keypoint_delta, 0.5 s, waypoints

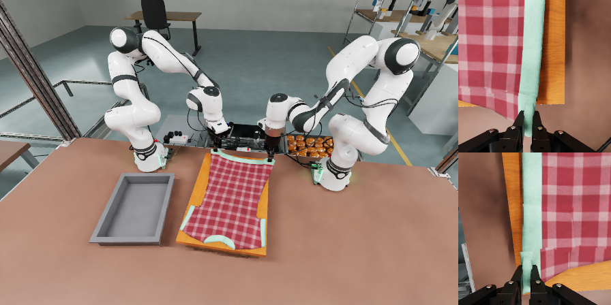R -72 776 861, 1 100 5, -24 5 -97, 12. L 212 780 787, 2 100 0, 20 -1 98, 12. Camera 937, 0 68 73, 100 0 0

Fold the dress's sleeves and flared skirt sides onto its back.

R478398432483502460502496481 L490394437497501467490498495
